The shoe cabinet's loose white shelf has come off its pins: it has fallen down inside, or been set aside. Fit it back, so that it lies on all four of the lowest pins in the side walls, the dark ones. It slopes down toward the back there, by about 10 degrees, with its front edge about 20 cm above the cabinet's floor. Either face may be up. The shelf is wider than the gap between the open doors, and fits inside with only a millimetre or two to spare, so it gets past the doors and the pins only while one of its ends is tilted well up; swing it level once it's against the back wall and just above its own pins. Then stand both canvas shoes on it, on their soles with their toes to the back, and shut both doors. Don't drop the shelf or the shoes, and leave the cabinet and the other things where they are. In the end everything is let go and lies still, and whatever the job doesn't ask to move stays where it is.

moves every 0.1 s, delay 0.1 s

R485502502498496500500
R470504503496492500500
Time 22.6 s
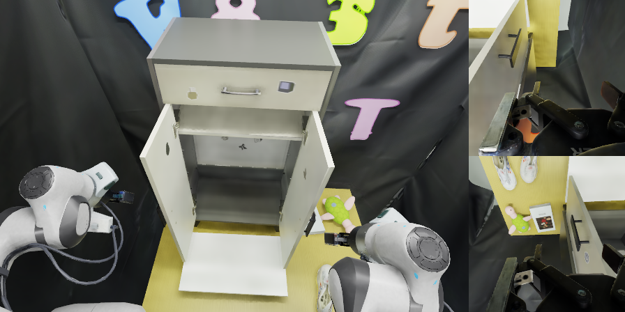C546 R576682337503588547400499507088e555670197 L397681373503588548400500505087e405640223

R456505505494489500500
R459505504494490500500
R458505504493489500500
R456505504493489501500
R451504504492488501500
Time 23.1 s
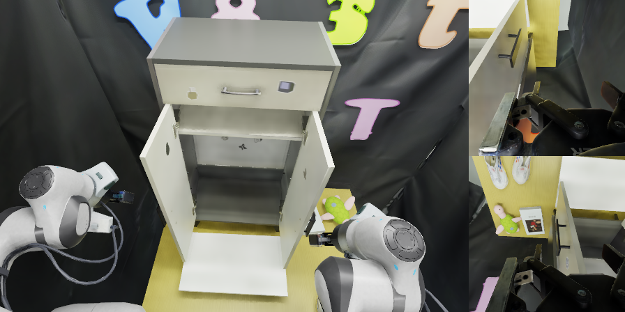C546 R564684338498590543400501495088e561668198 L397681373503588548400500505087e405640223

R459502503493491501500
R458502504493491500493
R456502505492490501493
R451502506492489501494
R459500506493491501500
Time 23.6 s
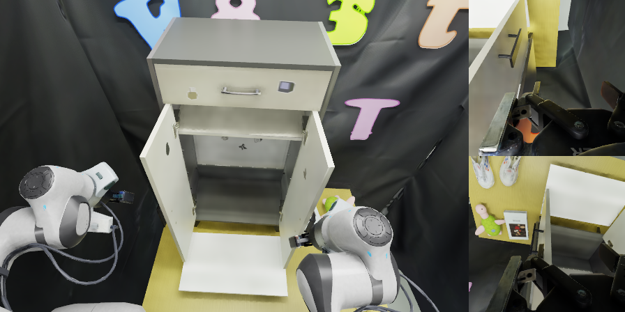C546 R549688339493593536402500481081e568661201 L397681373503588548400500505087e405640223

R459504507493491501500
R457508508493491501500
R453513508493490501500
R461510507494492500500
R462514507493492500500
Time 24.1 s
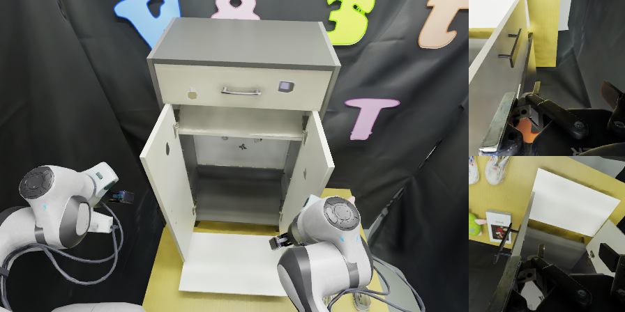C546 R535692340489595528405499468081e574650207 L397681373503588548400500505087e405640223

R462518507493493501500
R459522508493492501500
R466519507494494501500
R468524506494494501500
R469528506494494501500
